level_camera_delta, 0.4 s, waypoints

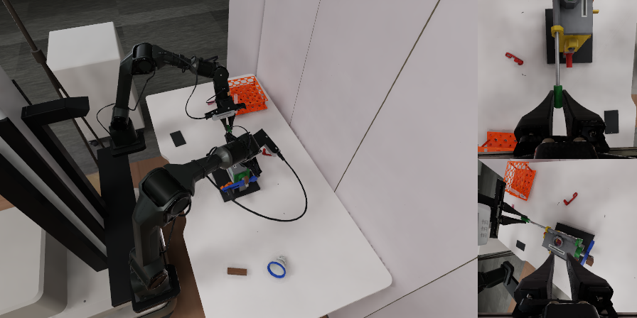R 11 760 622, -5 84 53, 64 44 -63, 21. L -41 827 827, 14 95 -29, -93 3 -37, 14. Camera 959, 0 78 63, 100 0 0

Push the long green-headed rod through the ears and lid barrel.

R500500500500500500499 L508500484499499499486
